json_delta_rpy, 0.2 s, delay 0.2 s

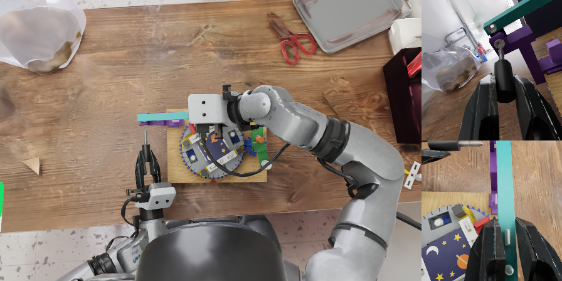R 302 27 171, 18 69 -70, 97 -1 25, 14. L 234 139 122, 99 7 10, 11 -88 -46, 16. Camera 106 9 737, 24 -1 -97, -5 -100 0

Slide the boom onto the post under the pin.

{"right": {"position": {"x": 0.2, "y": 0.2, "z": -1.7}, "grip": 0.00}, "left": {"grip": 0.00}}
